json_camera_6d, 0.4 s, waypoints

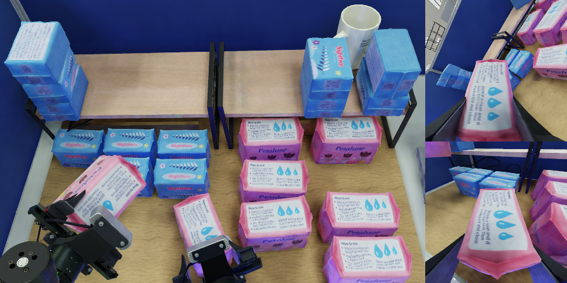R -13 218 796, -32 -48 82, 93 -34 16, 88. L -195 113 678, 24 -60 76, 57 72 39, 70. Camera 859, -6 -55 -83
{"right": {"position": [-0.013, 0.218, 0.796], "rotation": [-0.199, -0.811, -0.550, 0.928, -0.336, 0.161], "gripper": 0.088}, "left": {"position": [-0.195, 0.113, 0.678], "rotation": [0.784, -0.344, -0.517, 0.572, 0.723, 0.387], "gripper": 0.070}}

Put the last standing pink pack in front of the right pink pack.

{"right": {"position": [-0.017, 0.197, 0.801], "rotation": [-0.332, -0.934, -0.130, 0.923, -0.350, 0.160], "gripper": 0.089}, "left": {"position": [-0.195, 0.113, 0.678], "rotation": [0.784, -0.344, -0.518, 0.573, 0.723, 0.387], "gripper": 0.029}}
